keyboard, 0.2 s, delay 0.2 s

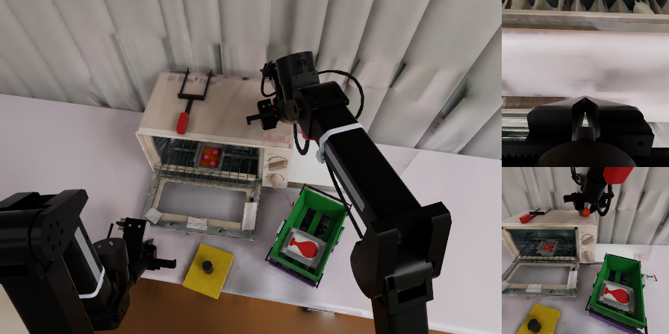R 61 571 506, -18 77 62, -96 0 -27, 38. L -240 771 272, 11 67 74, -99 1 14, 0. Camera 793, 0 84 53, 100 0 0

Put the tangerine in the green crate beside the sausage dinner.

R> d1 r20 s4 x4
